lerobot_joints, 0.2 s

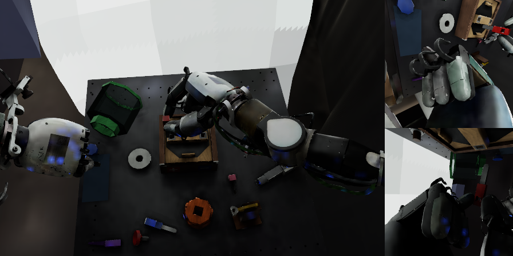R joints -17 -79 65 -98 -26 83, 502 51 137, 0 99 -16, -100 1 5, 11, tips 41 88 63, 42 50 69, 23 74 2, 36 73 -13, 47 71 -29. L joints 14 -55 95 115 -80 15, 465 258 107, 1 15 -99, -6 -99 -15, 51, tips 34 -110 79, 31 -32 82, 25 -73 17, 41 -70 5, 56 -67 -8. Camera 160 47 690, 50 -6 -86, -13 -99 0
{"right_j1.pos": -17.1, "right_j2.pos": -78.8, "right_j3.pos": 65.5, "right_j4.pos": -97.8, "right_j5.pos": -26.0, "right_j6.pos": 83.4, "right_grip.pos": 12, "right_thumb_x.pos": 40.9, "right_thumb_y.pos": 87.7, "right_thumb_z.pos": 63.2, "right_index_x.pos": 42.3, "right_index_y.pos": 50.4, "right_index_z.pos": 69.1, "right_middle_x.pos": 22.7, "right_middle_y.pos": 74.2, "right_middle_z.pos": 1.9, "right_ring_x.pos": 35.9, "right_ring_y.pos": 73.0, "right_ring_z.pos": -12.9, "right_little_x.pos": 47.2, "right_little_y.pos": 70.9, "right_little_z.pos": -29.1, "left_j1.pos": 14.3, "left_j2.pos": -55.3, "left_j3.pos": 94.8, "left_j4.pos": 115.4, "left_j5.pos": -80.4, "left_j6.pos": 14.7, "left_grip.pos": 54, "left_thumb_x.pos": 33.7, "left_thumb_y.pos": -110.2, "left_thumb_z.pos": 78.6, "left_index_x.pos": 31.1, "left_index_y.pos": -31.8, "left_index_z.pos": 81.8, "left_middle_x.pos": 25.5, "left_middle_y.pos": -73.2, "left_middle_z.pos": 16.8, "left_ring_x.pos": 40.7, "left_ring_y.pos": -69.8, "left_ring_z.pos": 4.8, "left_little_x.pos": 56.3, "left_little_y.pos": -66.6, "left_little_z.pos": -7.7}

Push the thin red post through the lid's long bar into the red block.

{"right_j1.pos": -18.0, "right_j2.pos": -79.1, "right_j3.pos": 66.8, "right_j4.pos": -102.2, "right_j5.pos": -25.3, "right_j6.pos": 85.8, "right_grip.pos": 0, "right_thumb_x.pos": 41.0, "right_thumb_y.pos": 88.2, "right_thumb_z.pos": 63.4, "right_index_x.pos": 42.3, "right_index_y.pos": 50.1, "right_index_z.pos": 69.2, "right_middle_x.pos": 22.7, "right_middle_y.pos": 74.2, "right_middle_z.pos": 1.9, "right_ring_x.pos": 35.9, "right_ring_y.pos": 73.0, "right_ring_z.pos": -12.9, "right_little_x.pos": 47.2, "right_little_y.pos": 70.9, "right_little_z.pos": -29.1, "left_j1.pos": 14.3, "left_j2.pos": -55.3, "left_j3.pos": 94.8, "left_j4.pos": 115.4, "left_j5.pos": -80.4, "left_j6.pos": 14.7, "left_grip.pos": 52, "left_thumb_x.pos": 33.7, "left_thumb_y.pos": -110.3, "left_thumb_z.pos": 78.6, "left_index_x.pos": 31.0, "left_index_y.pos": -31.1, "left_index_z.pos": 81.9, "left_middle_x.pos": 25.5, "left_middle_y.pos": -73.2, "left_middle_z.pos": 16.8, "left_ring_x.pos": 40.7, "left_ring_y.pos": -69.8, "left_ring_z.pos": 4.8, "left_little_x.pos": 56.3, "left_little_y.pos": -66.6, "left_little_z.pos": -7.7}
